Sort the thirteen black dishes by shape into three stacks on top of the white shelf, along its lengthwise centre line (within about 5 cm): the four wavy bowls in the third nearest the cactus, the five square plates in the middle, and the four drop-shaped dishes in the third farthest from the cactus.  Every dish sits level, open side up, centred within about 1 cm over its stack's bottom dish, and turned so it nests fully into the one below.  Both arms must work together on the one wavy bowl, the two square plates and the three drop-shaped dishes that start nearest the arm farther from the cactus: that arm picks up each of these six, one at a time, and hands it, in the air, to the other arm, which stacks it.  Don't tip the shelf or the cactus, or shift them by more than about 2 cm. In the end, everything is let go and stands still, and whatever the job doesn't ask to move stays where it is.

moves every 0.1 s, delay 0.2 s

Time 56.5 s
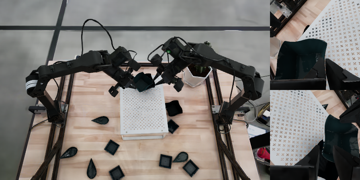C564 R520689350435573478432457559017 L500696345565574480437537432000

L503499503
L503499502500499501500
L503499503
L503499503500498501500
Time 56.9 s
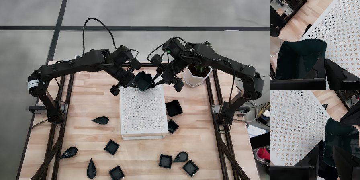C564 R520689350435573478432457559017 L501696347564574481438537431000

L503500502
L501500502
hold
hold
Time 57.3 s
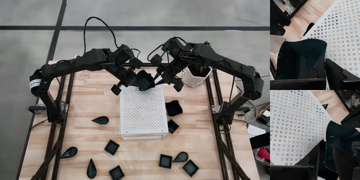C564 R520689350435573478432457559017 L502696348564575483439536430000

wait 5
R497503501
R494507503499500502500
R493509502
R492509501
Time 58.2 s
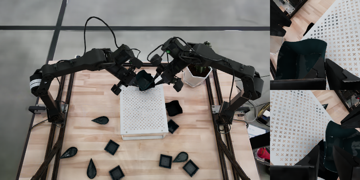C564 R519690350435573478432457559017 L502696348564575483439536430000

R492507499500499501500
R493508499
R494507498
R494506498
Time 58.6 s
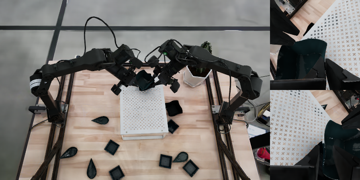C564 R516693351434572477432456559017 L502696348564575483439536430000

R497503498500500500483
R499501500500501500483
R500500500500500500493
hold
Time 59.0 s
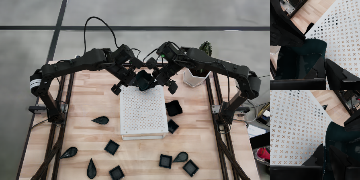C564 R514695350434571477432456559004 L502696348564575483439536430000

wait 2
L499500500500500500514
L500499499500500500513
L498499501500500500510
L498497501
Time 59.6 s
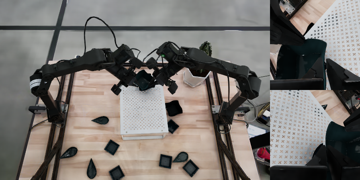C564 R514695350434571477432456559001 L502696348564575483439536430007

R500504503500508500499 L495494501
R499508506500516499499 L492491502
R499511507499520499499 L490490500
R500511507499520499499 L489493498
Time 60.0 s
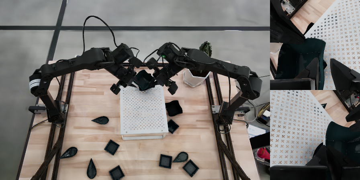C564 R514696351433572482436456563001 L501694348564575483439536430013

R500512506499520499499 L489498493
R500512504500520499499 L490501490
R500513502500513500499 L491504488
R500514501500507500499 L492504489
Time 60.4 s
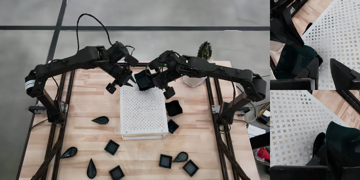C564 R514701353432573501455457579001 L497692347564575483438536430013

R500513500 L493504489
R500512500 L493505489
R500509501 L493505489500501500540
R500508500 L492506489500501501540
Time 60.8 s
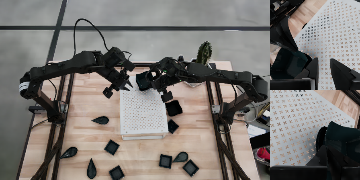C564 R514706354432573508463457582001 L493693342564575483438537430013

R500504500500500500514 L493506488500500501540
R501501499500500500512 L493505488500500500530
R501497499500500500509 L493506488500500500518
R502495500 L493506489500500500506
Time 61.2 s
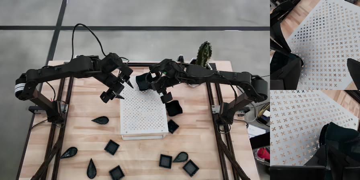C564 R514709354432573508463457582008 L490695338563575482437536431063

R502493500 L494506489
R503491499 L494506489
R504489499 L493506488
R504489499 L494506488
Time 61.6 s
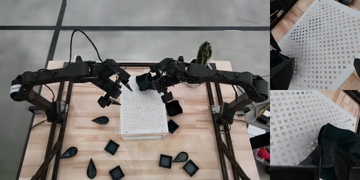C564 R515707354432573508463457582012 L488697333563575482437536431075

R505491499500502498500 L494506488
R507493498500502497500 L494506488
R510495497500502497500 L494506489
R511498495500502498500 L493506489
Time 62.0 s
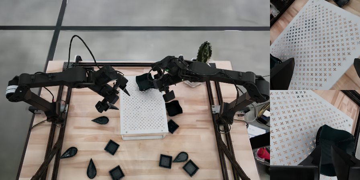C564 R517703353433574509464457583012 L485700328563575482437536431075

R511500495501502498500 L494507489
R511501495501502498500 L494507488
R511503495500502498500 L494506488
R511504495500502498500 L495506488
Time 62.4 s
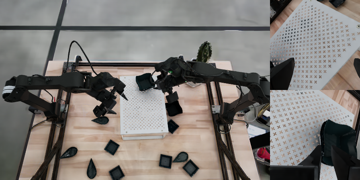C564 R521701352436576511465457583012 L483702324563575482437537431075

R510505495500502498506 L495506489
R510505495500501498506 L494507488
R510505495 L494507489
R510507495500501498500 L495507489499500500500
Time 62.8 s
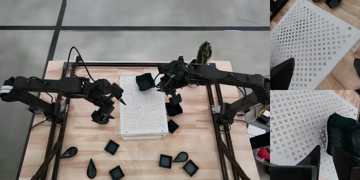C564 R525703350438577513466458584016 L480705319563575482437537431075

R510507495 L495507489
R509506495500502499500 L495507488
R509507496 L494506487
R509508495500502499500 L495507488
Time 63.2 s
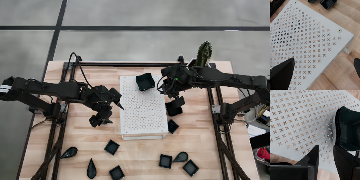C564 R529705348440578514466458584017 L478707314563575482437536431075

R509508495 L495507488
R508507496501501499500 L495507489
R508507496501501499500 L495508489500501501500
R508509496 L495508488
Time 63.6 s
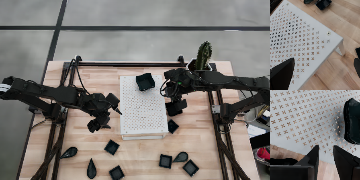C564 R532708346441579516467459585017 L476710309563575482437536431075

R508509495500501499500 L495507488
R507509496500502498500 L495507488
R507509496 L496507489
R507509496 L496508488
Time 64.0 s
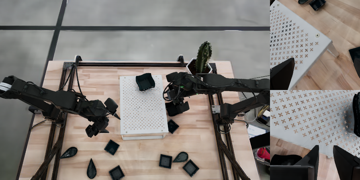C564 R535711344442580517467458585017 L474713305562576481436536432075

R507509496 L496508489
R506509496500501499500 L496508489499500501500
R507510495 L496508489
R507509496 L496508488
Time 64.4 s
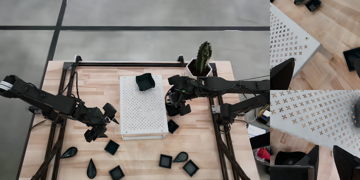C564 R538714342443581518468459585017 L472716300562576481436536432075

R507510496500501499500 L496508488
R506509496 L496509488
R506510496 L497508489500500501500
R506510496500501499500 L497509489
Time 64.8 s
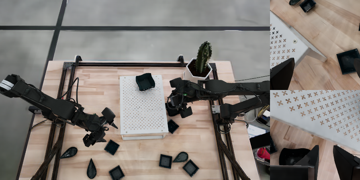C564 R541718341445581519468459585017 L471719295562576481436535432075

R507510496 L497509489500501501500
R506509495500501499500 L497509489
R506510496 L498509488499501501500
R506510496 L498509488
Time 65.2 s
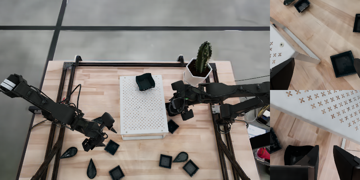C564 R543722339446582519469459586017 L469722291561577480435534432075

R506510496500501499500 L498509489
R507510496 L498509489500501501500
R507510496 L499510489
R506509496500501499500 L499509488499501501500
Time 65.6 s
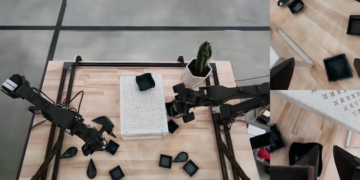C564 R546726337447582520469459586017 L469726286560577479434533433075

R506509495 L499510489499501501500
R506509495 L499510489499501502500
R506511496 L499510488
R506510496500501500500 L500509489499501501500
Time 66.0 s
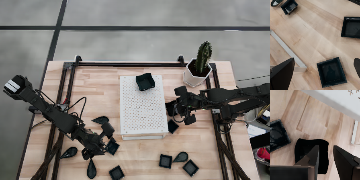C564 R548729336448583521470460586017 L468730282559578478433532433075

R506509496 L500510489499502502500
R506508496 L501510490499502503500
R505507496500501499500 L501510488498502503500
R505508496 L501509489498502502500
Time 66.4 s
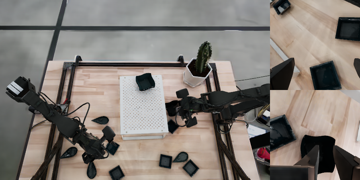C564 R551733334448583521470459586017 L468734278556579476431529434075

R505507496 L501509489498503502500
R505508497 L501510490499503503500
R504505497 L501508490499502503500
R503505497 L502508492498502503500
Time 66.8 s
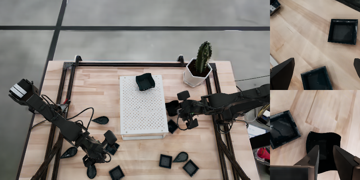C564 R553736332449583522470460587017 L468737274552581472428525436075

R503505497 L502508492498503503500
R503505498 L501507493498503503500
R503504498 L501506493499503503500
R503504498 L501505494498503503500
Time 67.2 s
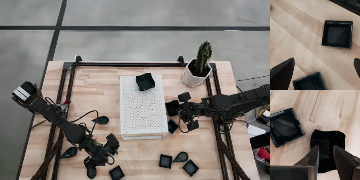C564 R554738331449583522471459587017 L469741270547582469425520437075

R503503498 L501504495498502502500
R503503498 L501505496499502502500
R502503498500501499500 L501504494499502502500
R503504499 L501504496499502503500
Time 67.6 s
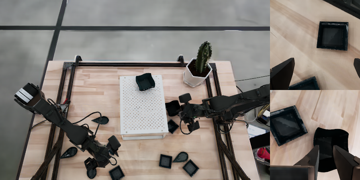C564 R555739330449583522471459587017 L469743268543583465422516439075

R502503498 L501503496498503503500
R502503498 L501503497499503503500
R502503498 L501503496499502502500
R502503499 L500503496498502502500
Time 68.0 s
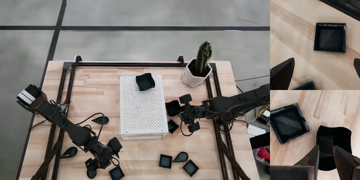C564 R556740330450584522471460587017 L469744267539584463420511442075

R503504499 L500504496498503503500
R503503498 L500503496498503504500
R503503498 L500503496498503504500
R502503498 L500504496498503504500
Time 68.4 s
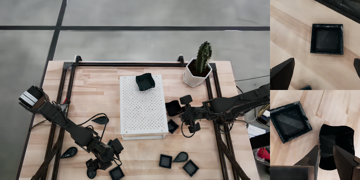C564 R557742329450584522471460587017 L469746265535585459417507444075

R502504498 L500504496498504504500
R502503499 L500503496498504504500
R502503499 L500501498499502502500
R501501500
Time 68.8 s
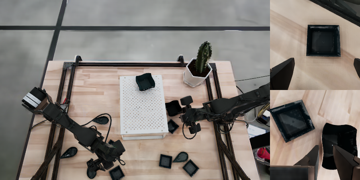C564 R558743328450584522471460587017 L469747264528585456415500448075

hold
hold
hold
hold
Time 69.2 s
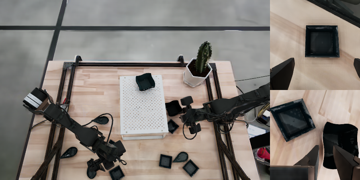C564 R558743328450584522471459587017 L469747263526585455414499448075

R498504501 L502503496
R495508502 L503507492
R494510503 L504508491
R494510503 L504508492
R493510502 L504509493500500499500
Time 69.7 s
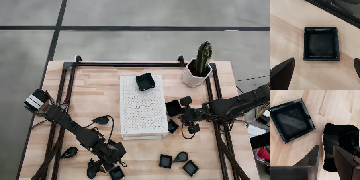C564 R557745329450583522472460587017 L470749261526585455414499449075

R493511502 L504509493
R494510502 L504509494
R494510503 L503510495
R495508502 L503509495
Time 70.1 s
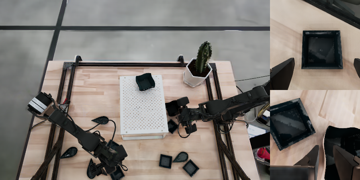C564 R554749330450583522472460587017 L471753259527585455414500449075

R496507501 L503506495
R498504501501500500482 L502503498500500500477
R499502501501500500482 L500501499500500500477
R500500500500500500493 L501500500500500500486
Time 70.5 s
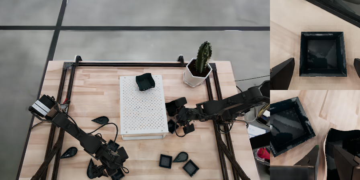C564 R553752331450583522471460587012 L472756257527585455414500449070

L500501500500500500492
L500500500500500500492
L500501501500500500492
R501496500 L500495501
R502491499 L498490502
R502488499 L498486503
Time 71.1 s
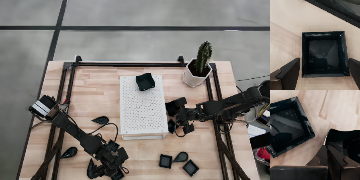C564 R553752331450583523472459587000 L472756257527585455414500449060

R502487499 L499485502501500500490
R502487499502501501500 L501486503503499499490
R502488499503502501500 L501487505505497499490
R502488500503502501500 L503487506505497498490
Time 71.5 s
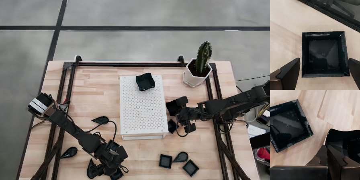C564 R554748330450584523471459587000 L472751258527586456414500449060

R501487501503502502500 L503488506504498499490
R501487501504502502500 L504488507503497499490
R501487500504503502500 L505487507502497499490
R500487500503502501500 L505487506502497499490
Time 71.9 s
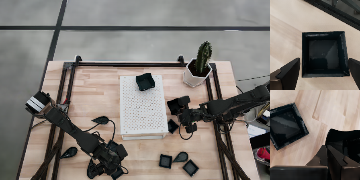C564 R554743330449581528474455585000 L473746260530588462416505446060

R500488501503502501500 L504487507502498499490
R499488502503502501500 L504488507502498499490
R499487502504502501500 L505488507501497499490
R499487502503502502500 L505488508501497499490
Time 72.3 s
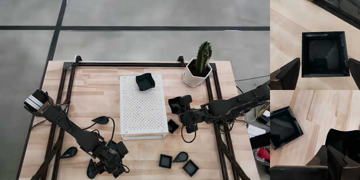C564 R554738331449579533477450583000 L475741263532589466418508443060

R499487502503502502500 L505488507501497499490
R499492502 L503493504
R499497501 L502497502
L501500500
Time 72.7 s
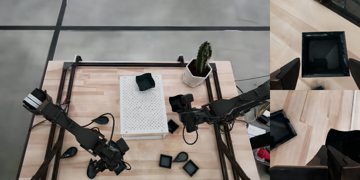C564 R554733331448577538480446582000 L476737266534589469420510441060

hold
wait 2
R499494501 L502496503
R498488504 L503494506501499499490
R497486505 L504492507502498499490
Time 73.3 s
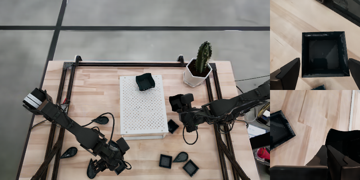C564 R554733332448576538481446582000 L477737266534589469420510440060

R497486505501501500500 L504492507
R497486504 L504491506501498500490
R496486505 L504491507501497500490
R496487506 L504491507501497499490
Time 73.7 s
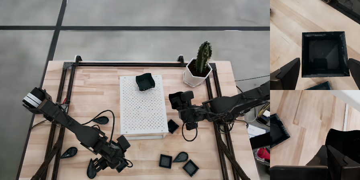C564 R553727333448576539481445582000 L478734269535589472422512439060

R495486505501500501500 L504491507501497499490
R495486504 L504492507
R495487505 L504492507501497499490
R495486505 L504492507501497499490
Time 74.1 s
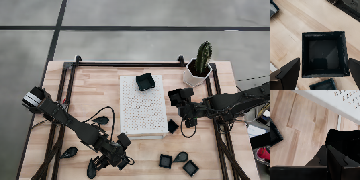C564 R551722335448576540482445581001 L480731271537589474424513436060

R495487505500501500500 L504491506501497499490
R494487505 L504491507501497500490
R493487505 L504492508501496500490
R493487504 L504492507500496499490
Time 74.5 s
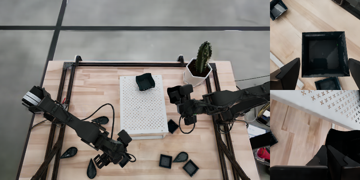C564 R549717337448575540482444581001 L482728274539589477426515434060

R493488504501500500500 L504491507500497499490
R492488505 L504491507501496499490
R492488505 L503492507501496499490
R491489505 L503492507500496499490
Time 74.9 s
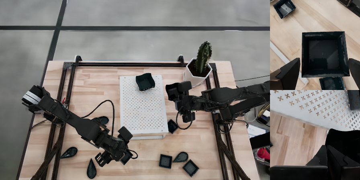C564 R546712339448575541483444581001 L483725276540589479430516430060

R491490505 L504492508500496499490
R491490505500500501500 L504492508500496500490
R490489505 L504492508500496499490
R490490505 L504492507500496499490
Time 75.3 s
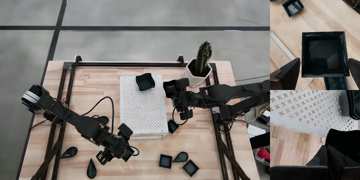C564 R542708341448575541483444581001 L485722279543589482434517427060

R489490504 L503492507500495499490
R489491505 L504492508500495499490
R489491505 L503493509500495499490
R488492505 L504493509500495499490
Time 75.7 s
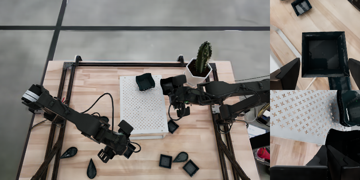C564 R538704343448575541483444581001 L487719282544588485439518423060

R488492504 L504494508500495499490
R488493504499500500500 L504494509499496500490
R488493504 L503494509499496500490
R488494505 L504494509499495499490
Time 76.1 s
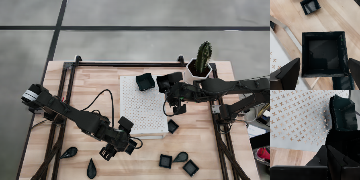C564 R533701345448575541483444581001 L488716285547588488444519419060

R487494505 L504495509500495499490
R487495504499499500500 L504495510499496499490
R487495505 L504495510499496499490
R487495505499499500500 L504496509499496499490
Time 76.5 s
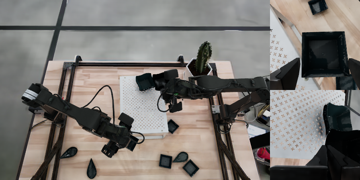C564 R528699346448575540483445582001 L490714289548587490450518416060

R486496504 L503496509499496499490
R486496505498499499500 L503497510499496500490
R486497505 L504497511499496500490
R487497506498499499500 L504497511499496499490
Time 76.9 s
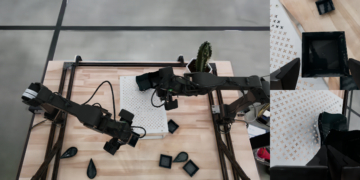C564 R523697348447576538482446582001 L492713293549587492454518413060

R487498505498498500500 L504498511499496499490
R486500505498498500500 L504498510499496500490
R486502504498498499500 L504498510499496500490
R487503505497497498500 L504497510499497499490
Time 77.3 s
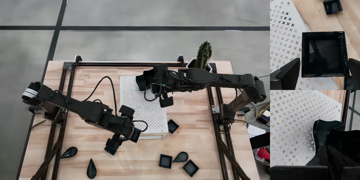C564 R518697350448578535480449584001 L493712297550586494459517410060

R488504505496497498500 L503498510499497499490
R489508504495496498500 L503499510499497500490
R491510503494495498500 L504499510499497500490
R495512501495496498500 L504498511498497500490
